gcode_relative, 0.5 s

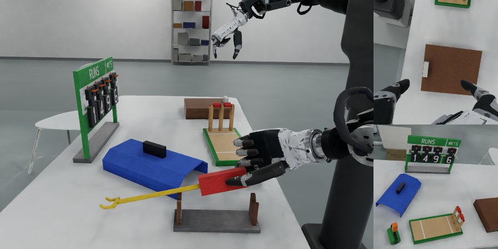R 396 -299 240, -2 23 -97, 96 28 5, 66, tips 0 88 197, 0 179 206, -11 117 143, -31 122 144, -48 130 145. L 394 363 92, 78 19 -59, 2 -96 -28, 20, tips 26 108 197, 28 159 206, 31 119 145, 49 121 142, 66 128 140. Camera 427 808 370, 10 -93 -36, -99 -11 1

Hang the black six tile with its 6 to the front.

T1 G91 G1 X0.0 Y0.0 Z0.0 A0.0 B0.0 C0.0 S71.9
T1 M100 (index) 0.1 0.9 0.0
T2 G91 G1 X0.5 Y0.8 Z-15.5 A-0.4 B-0.3 C0.6 S0.0
